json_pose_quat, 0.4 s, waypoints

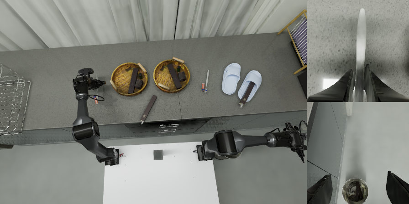R 22 -678 174, 7 -67 -74, -99 -10 0, 60. L 430 360 83, 42 2 -91, 8 -100 2, 9. Camera -43 -8 1017, 33 2 -94, -5 -100 -3
{"right": {"position": [0.022, -0.678, 0.174], "rotation": [0.242, 0.692, -0.625, 0.267], "gripper": 0.060}, "left": {"position": [0.430, 0.360, 0.083], "rotation": [0.001, -0.976, -0.042, -0.216], "gripper": 0.009}}

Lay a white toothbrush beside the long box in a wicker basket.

{"right": {"rotation": [0.242, 0.692, -0.626, 0.267]}, "left": {"position": [0.441, 0.307, 0.128], "rotation": [-0.004, -0.975, -0.002, -0.220], "gripper": 0.000}}
